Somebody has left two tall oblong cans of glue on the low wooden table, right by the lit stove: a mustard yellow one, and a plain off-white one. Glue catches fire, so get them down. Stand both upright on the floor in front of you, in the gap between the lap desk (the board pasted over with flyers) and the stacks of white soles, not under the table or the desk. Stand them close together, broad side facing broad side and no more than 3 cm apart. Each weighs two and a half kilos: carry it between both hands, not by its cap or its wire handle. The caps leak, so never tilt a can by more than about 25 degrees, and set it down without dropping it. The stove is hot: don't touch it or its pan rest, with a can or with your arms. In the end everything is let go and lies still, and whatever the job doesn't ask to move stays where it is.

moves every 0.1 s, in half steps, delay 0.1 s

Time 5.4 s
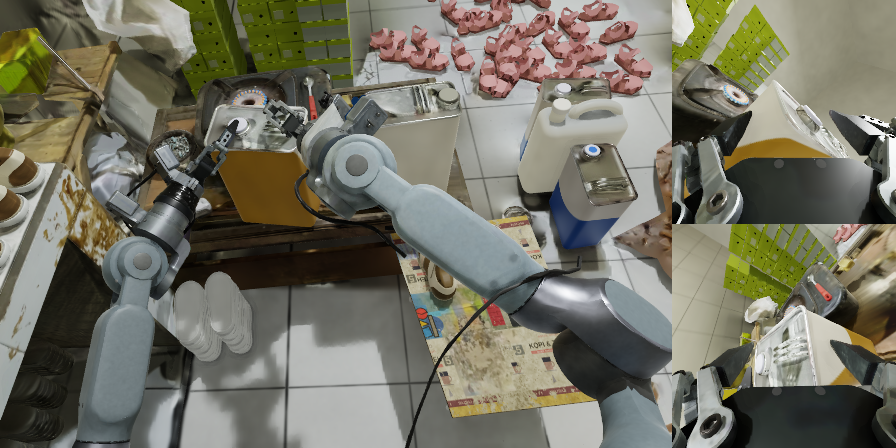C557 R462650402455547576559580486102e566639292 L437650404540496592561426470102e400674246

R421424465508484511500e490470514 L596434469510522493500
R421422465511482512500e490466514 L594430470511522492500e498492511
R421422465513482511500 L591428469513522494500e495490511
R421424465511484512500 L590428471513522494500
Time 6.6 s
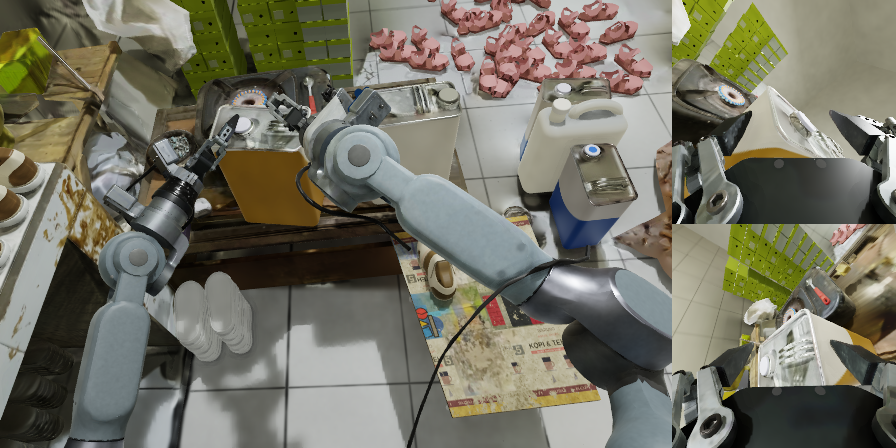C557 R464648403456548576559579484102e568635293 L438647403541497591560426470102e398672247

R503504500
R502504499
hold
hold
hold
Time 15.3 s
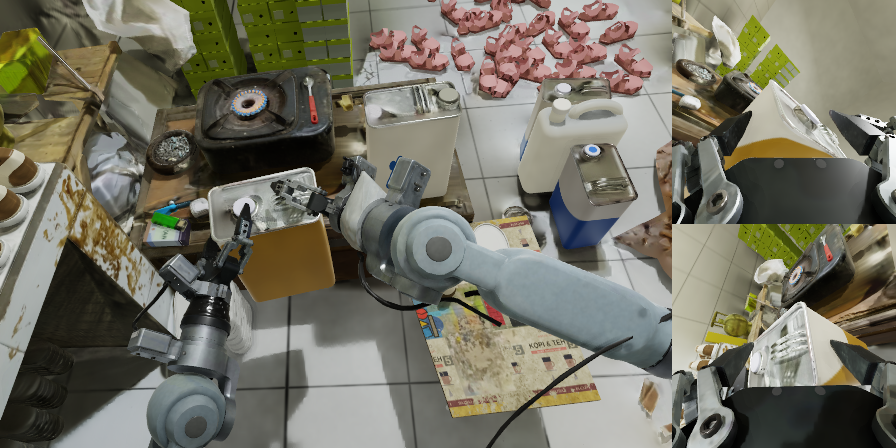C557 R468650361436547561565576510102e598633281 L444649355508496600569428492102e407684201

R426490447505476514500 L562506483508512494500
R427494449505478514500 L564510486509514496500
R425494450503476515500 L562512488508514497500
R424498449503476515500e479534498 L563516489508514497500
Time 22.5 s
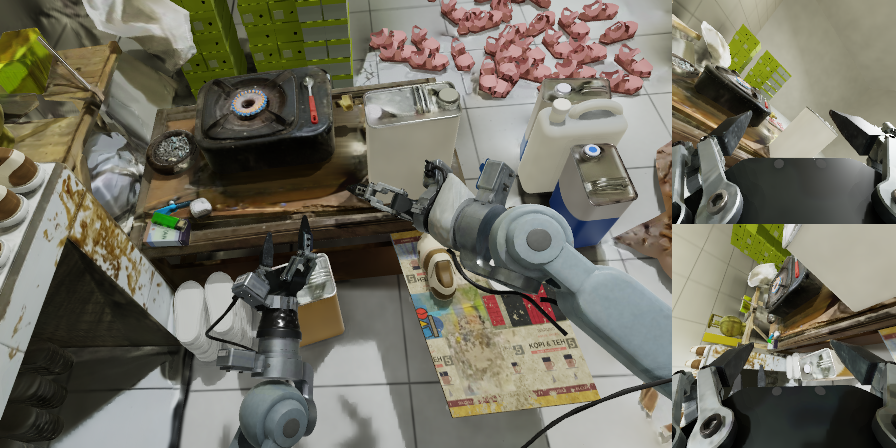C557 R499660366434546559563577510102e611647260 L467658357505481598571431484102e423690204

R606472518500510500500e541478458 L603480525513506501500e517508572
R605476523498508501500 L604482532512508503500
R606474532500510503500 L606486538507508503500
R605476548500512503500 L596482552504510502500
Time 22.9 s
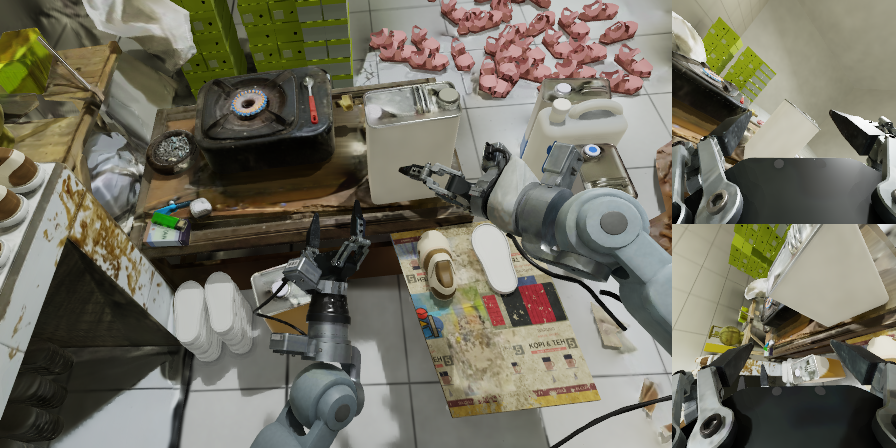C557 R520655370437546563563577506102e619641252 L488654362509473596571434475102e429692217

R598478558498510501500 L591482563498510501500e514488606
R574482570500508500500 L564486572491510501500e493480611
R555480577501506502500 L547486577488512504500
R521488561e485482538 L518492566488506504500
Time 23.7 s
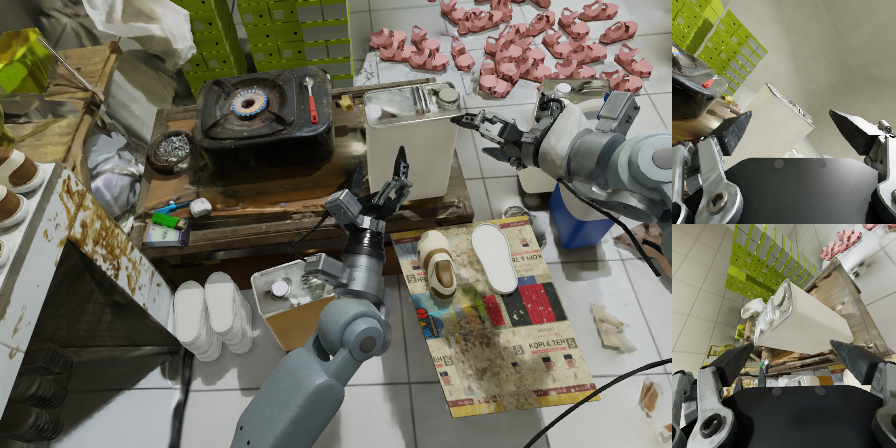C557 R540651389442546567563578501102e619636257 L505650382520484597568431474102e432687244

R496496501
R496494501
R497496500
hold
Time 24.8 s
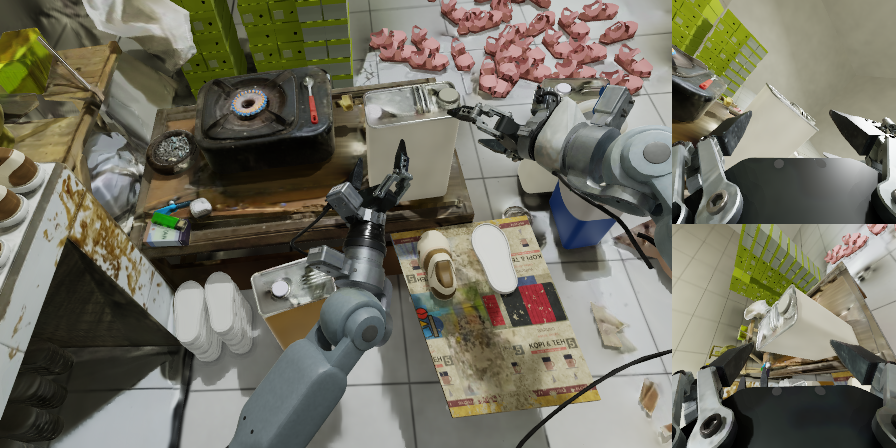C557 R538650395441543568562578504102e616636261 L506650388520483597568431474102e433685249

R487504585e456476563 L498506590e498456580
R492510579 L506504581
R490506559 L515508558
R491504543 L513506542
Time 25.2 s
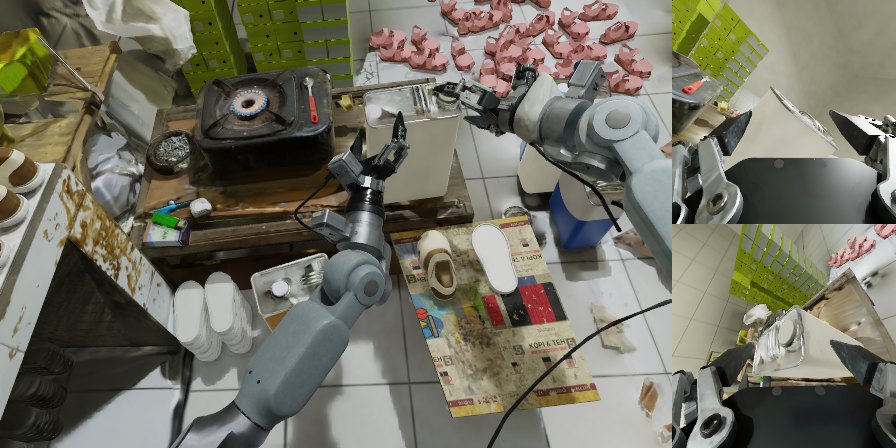C557 R534651410441542569562578505102e608633272 L506651404519483597568431474102e435679261

R496502522e493474517 L511504522e492476533
R492502506e505472507 L510500507e482476530
R497504500 L516498498
R490502497499498498500 L521500495500502503500
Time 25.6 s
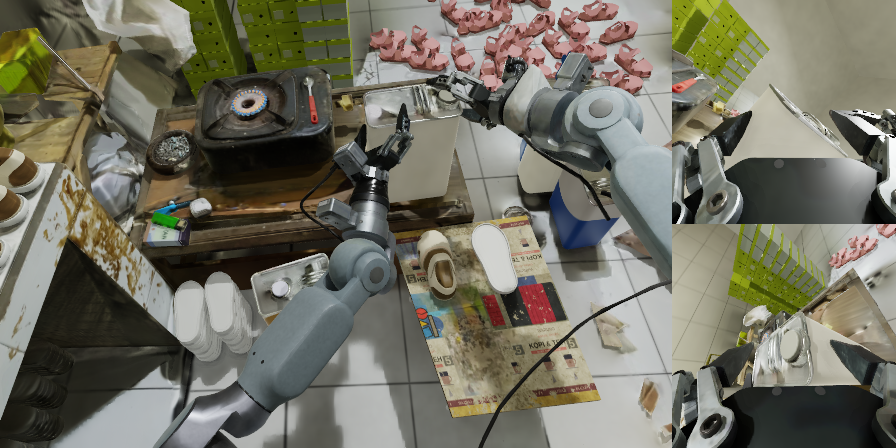C557 R532652414441542569562579505102e605630276 L508652408518483597568431475102e435675267

R480496492500496500500 L530498491501506502500
R470492492501494502500e502482506 L540496487501508502500e490484517
R455484488502492506500e502478506 L553488482503510500500e489480523
R438476483503488508500 L569480476504514502500
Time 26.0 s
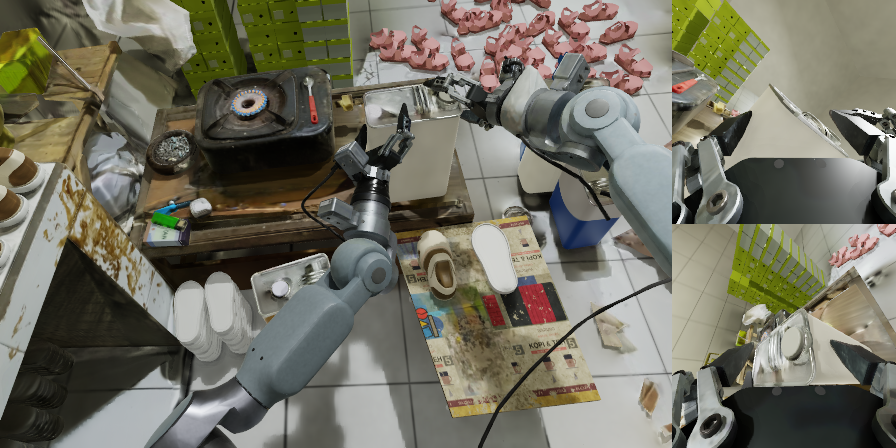C557 R531652414441543568562578505102e605628276 L508652409518483597569432475102e433673269

R423466479504486509500 L580472470506516501500
R409458476504484512500 L590464468507520500500
R403452474505482514500 L595458464509520499500
R397446473505480514500e489480515 L600452461510522497500e508482521
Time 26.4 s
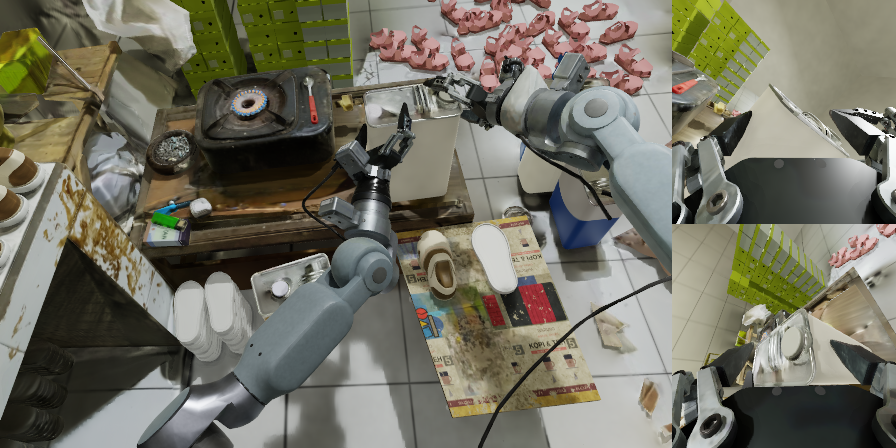C557 R531652414441543568562578505102e606627277 L508652409518483597569432476102e432671270

R397440473506480515500e490476517 L598446462510522497500e505478524
R396436471506480515500 L600442461511522502500
R396432471507480517500 L596436459512520499500
R395426469507480517500 L596432459512520499500
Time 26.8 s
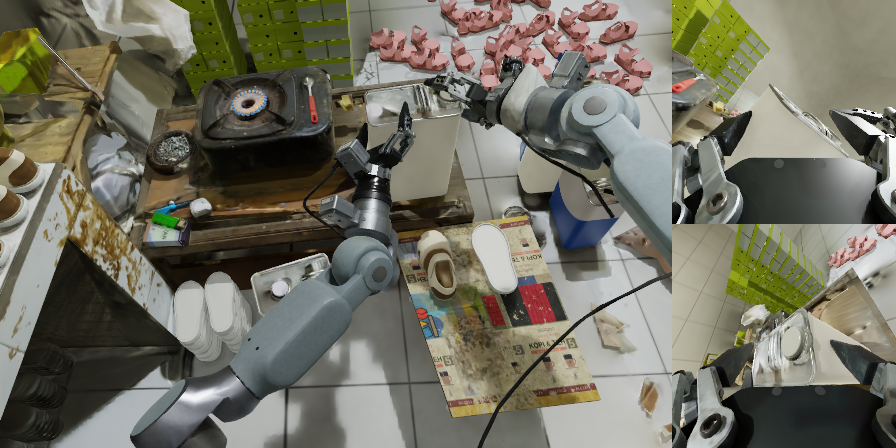C557 R531652414442544568563578504102e606624277 L509652409518484597569432476102e430669273

R395422469507480517500e490476514 L595426457512520499500
R394418468507480517500e492470513 L595422457513522498500e507482520
R391414467509480516500 L592418454515522497500e502482520
R387416465509478516500 L588418455515520497500
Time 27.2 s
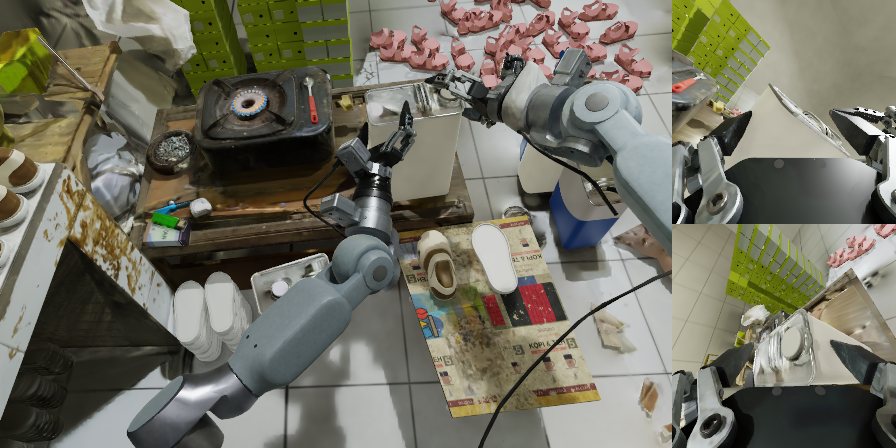C557 R532651414442544568563578503102e607621277 L509651409518485597569432477102e429668274

R384422462509478516500 L586422451513520498500
R383426460506478515500 L583426451513520498500
R380430455506478515500e491478511 L579428449513520498500
R379432454508478514500e491476511 L578430447514518495500
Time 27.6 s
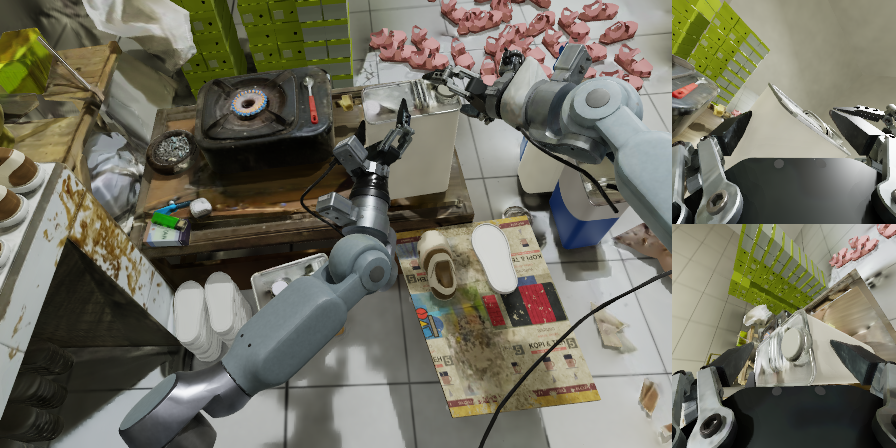C557 R530648413441544568563578504102e607620277 L507649408518485597569432477102e427667274

R376436451508476514500 L574434445514518495500
R374438450507476517500 L570436443512518496500e496498501
R368436446507476517500 L564434442513518498500e492498499
R370438445506476515500 L564434442515518497500
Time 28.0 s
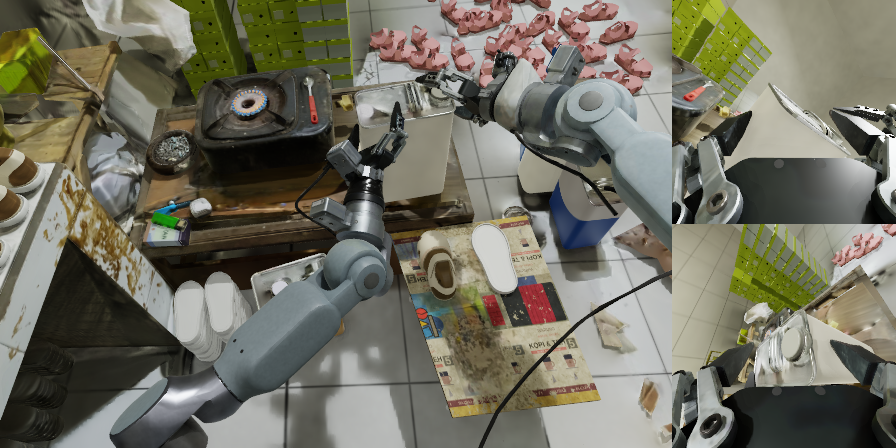C557 R526647411440543568563578506102e608617277 L504648406516485597570432478102e423667272

R371442442504476517500e491486511 L563438440514516495500
R369444441504476517500e491484511 L560440440512516496500
R368440439506474515500 L559436441512516496500
R368436439506476515500 L557434442515516497500
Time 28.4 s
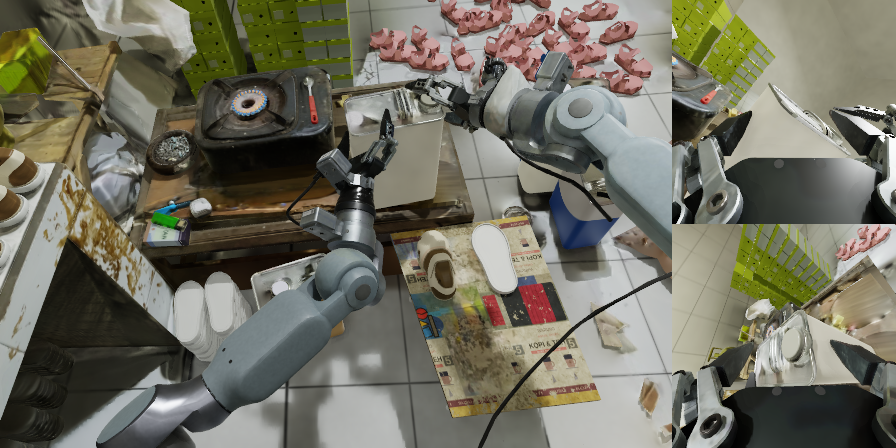C557 R522648408439544566562578506102e609616277 L499649402514485598570432480102e419668270

R369436441506476515500 L557436445514516495500
R369438441506476515500 L555438446512516496500
R369440444506476515500 L554438449512516496500e506518484
R369442444505476514500 L552438453512516496500e509520481
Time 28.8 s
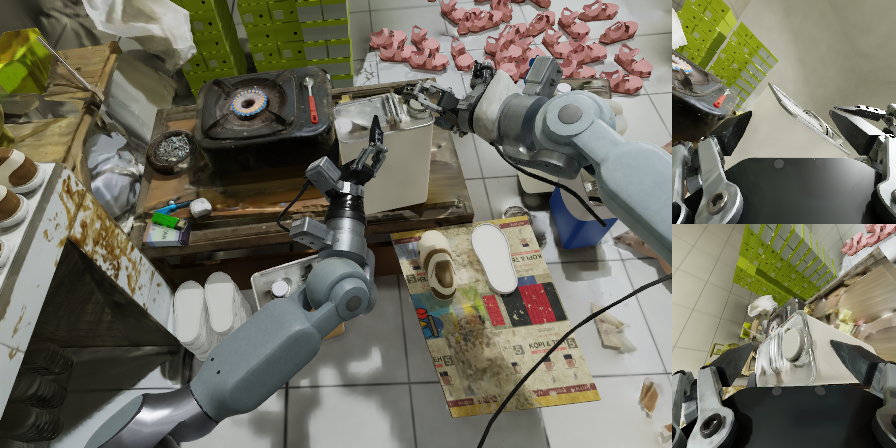C557 R517647405437543565562578508102e609616277 L494648398512485598571432481102e415669267

R367444445505476514500 L552442456512514496500
R368444446503476515500 L551440458513514498500
R368442449503476515500 L551440461514514495500
R370442448505476514500 L549440462514514495500
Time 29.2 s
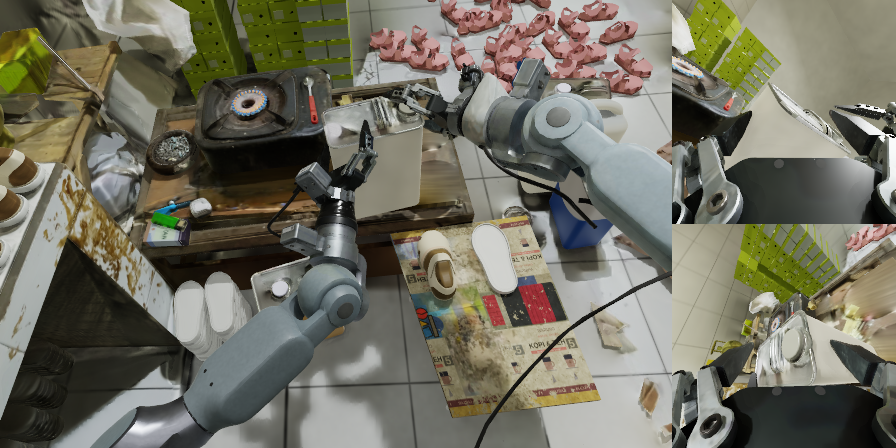C557 R512647403436543564562578509102e608616278 L490649396510485598571432482102e413671263

R374442450506476515500 L553440464513516498500
R375442452506476515500 L556440468513516498500e513514491
R379442454505476514500 L558440468512516496500e519516492
R384444455505478514500 L564440469514516495500
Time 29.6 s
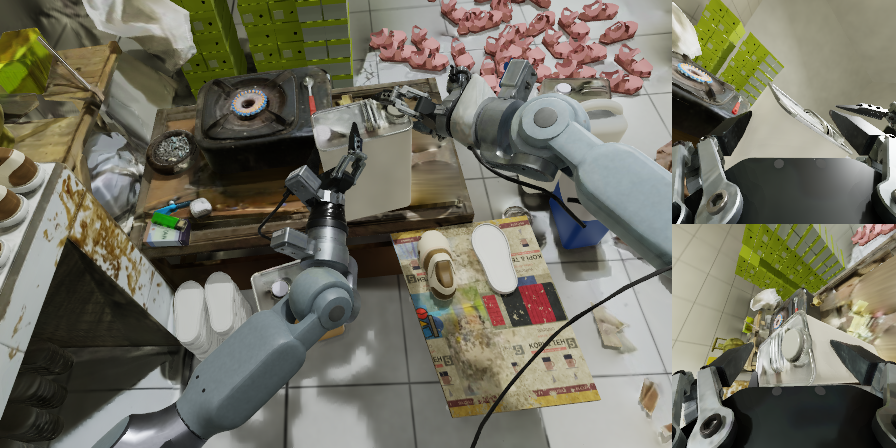C557 R507647403435543562562578510102e606616279 L485649396508485599572432484102e412672261

R393442456505478514500 L571438469514518495500
R393442456505478514500 L573438468513518498500
R393442456505480514500 L574436469513518498500
R394442455506480515500 L574438469513518498500
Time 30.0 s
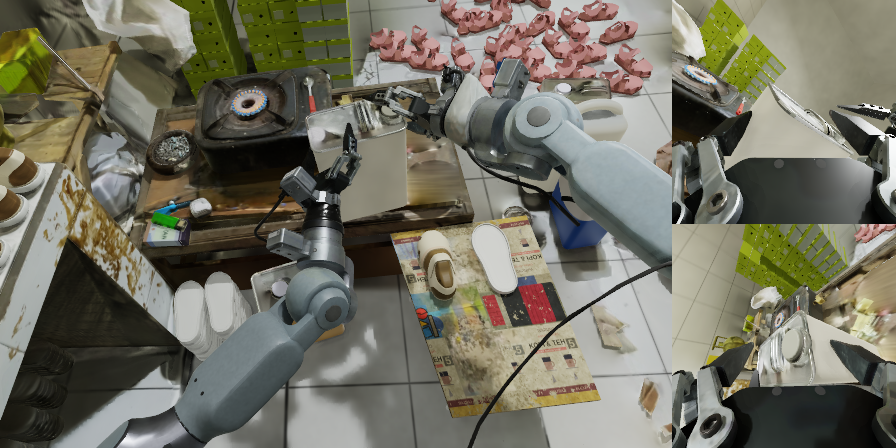C557 R505647403434543562562578511102e605616280 L483649396507485599572432485102e412673260

R397444455505480514500 L574438469513518498500e520510500
R399444454503478515500e482486516 L572438471515518497500e522510499
R407446459505480514500e485486513 L566438472514516495500
R418448465505484514500 L565438474514516495500
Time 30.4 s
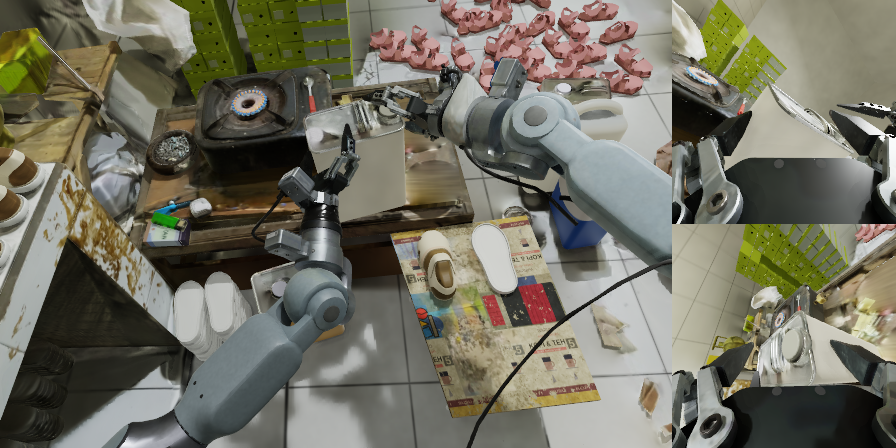C557 R504647403434543562562578511102e604616280 L482650395507485599572432485102e412673259

R425448467504484512500 L561438476512514496500
R431448468504486512500 L560440477512514496500
R429448469505486511500 L560440477512514496500
R429450469505486511500 L560440477512514496500
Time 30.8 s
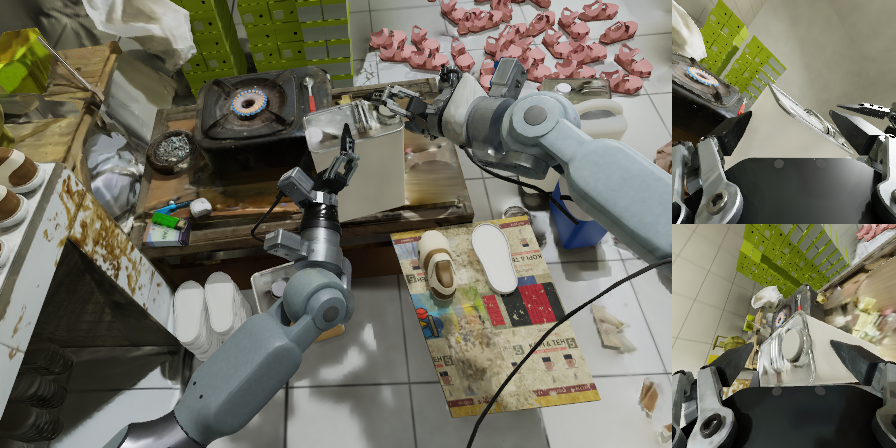C557 R504647403434543561561578511102e604615281 L482649395507485599572432485102e412674259

R429450469505486511500 L560440477512514496500
R429450469505486511500 L560442477512514496500
R429450469505486511500 L560442477512514496500
R429450469505486511500 L560442477512514496500
R429450469505486511500 L560442477512514496500
R429450469505486511500 L560442477512514496500
R423448464504484512500 L563442475512516496500
R418446460504482512500 L566440472512516496500
R414444451505482514500 L570440467515516497500
R409442445505480514500 L573438461515518497500
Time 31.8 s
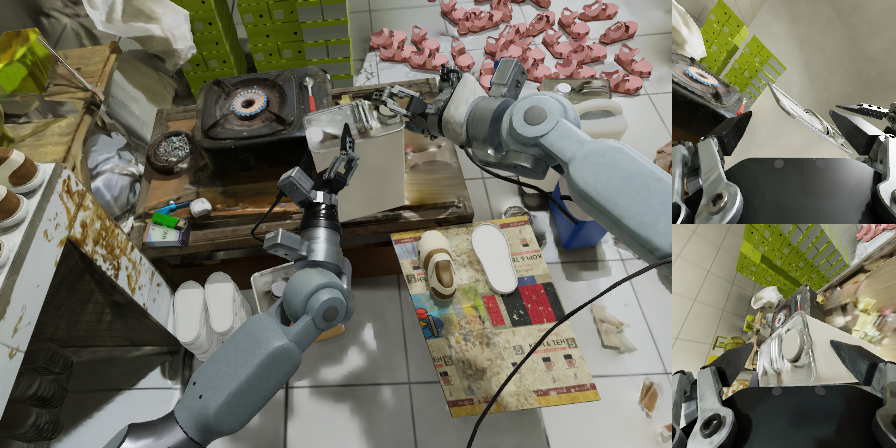C557 R504647403434543562561578511102e605615280 L482649395507485599572432485102e412674258

R403442436505478514500 L575436454513518498500
R399442427505478514500 L578436447512520496500
R399440420503478515500 L577436440512520496500
R397440414503478515500 L577436435513520498500e508514484
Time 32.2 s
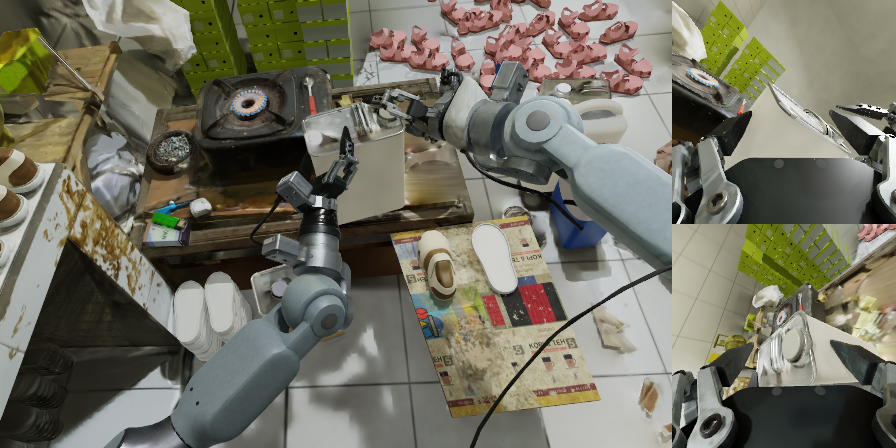C557 R504646400434543562561578512102e607615279 L482648392507485599571432484102e411674257

R397440407503478515500 L575436429513518498500e508516480
R398440401503476515500 L571436427514518495500
R397440394503476515500 L567436422514518495500
R398442388503476515500e511516487 L562436419512518496500
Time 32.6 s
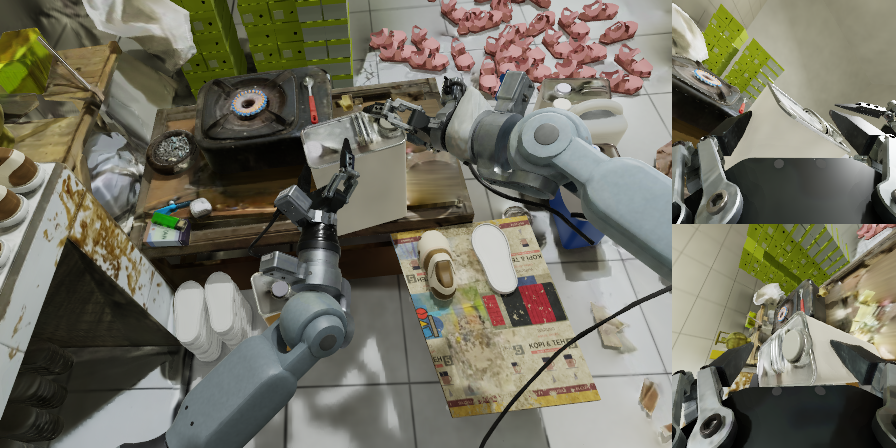C557 R504644392434543561561578512102e611615275 L482647384507484599571432484102e409676252

R400446384503476515500e511520485 L562438414512516496500
R403448385505478514500 L561440413512516496500e500516468
R406452385504478512500 L559444414512516496500
R406452383504478512500 L554444414511516495500
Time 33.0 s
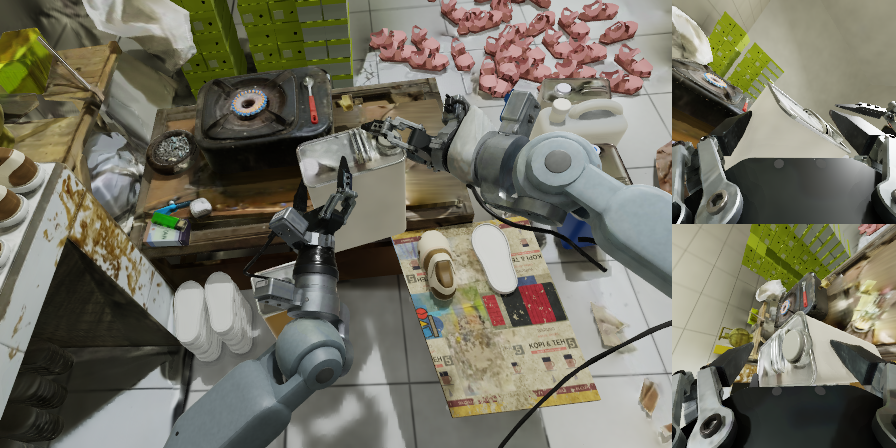C557 R503643382433542561561578512102e616617269 L481646373506484599572432485102e405677245

R409456383504478512500 L550446415512516496500
R411460382504478512500e508522484 L547452415512516496500
R415468384501480512500e507526485 L547460418509514496500e499514457
R416470386501480512500 L545462419509514496500e504516453
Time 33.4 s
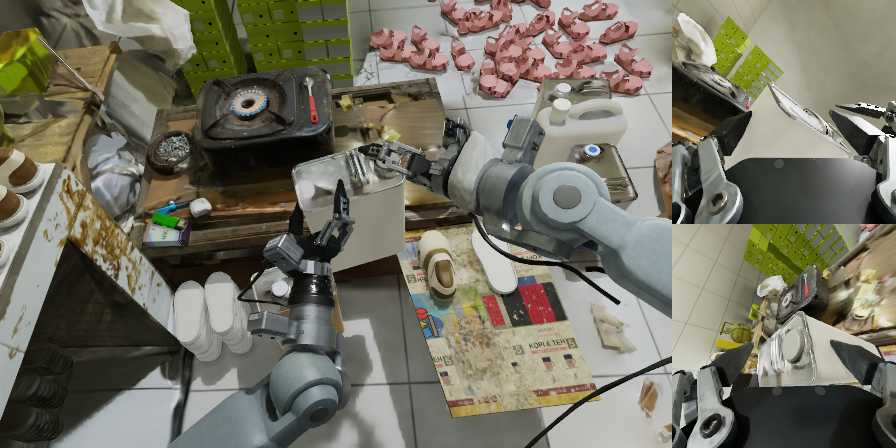C557 R501643370433543561561578513102e620618264 L479646361506484599572432485102e402678237

R419472386504478512500 L542464421509514496500
R419474386504478512500 L539466421512512496500
R419480386504480512500 L538470422512512496500
R423486388504480512500 L537478424509512496500
